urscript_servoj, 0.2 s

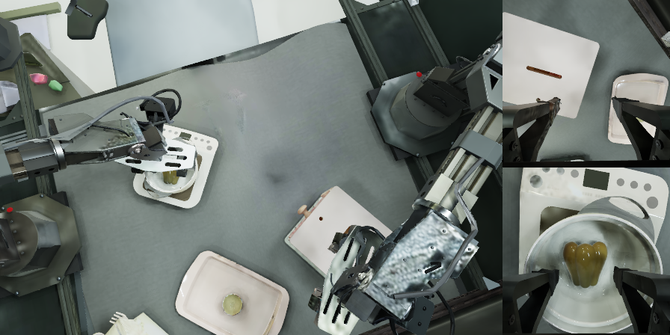R joints 8 4 26 0 58 -55, -48 -128 72, 0 1 -100, 43 90 1, 55. L joints 34 17 -13 0 86 -103, 241 98 183, 0 -1 -100, 72 -69 1, 60. Camera 150 -3 756, -21 6 -98, 33 95 -1
servoj([0.1478, 0.0703, 0.4606, -0.0007, 1.0062, -0.9618]) # right
rq_move(36) # right
servoj([0.5980, 0.2893, -0.2305, -0.0011, 1.4984, -1.8007]) # left
rq_move(14) # left

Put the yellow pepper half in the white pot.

servoj([0.1477, 0.0704, 0.4603, -0.0008, 1.0063, -0.9562]) # right
rq_move(9) # right
rq_move(13) # left
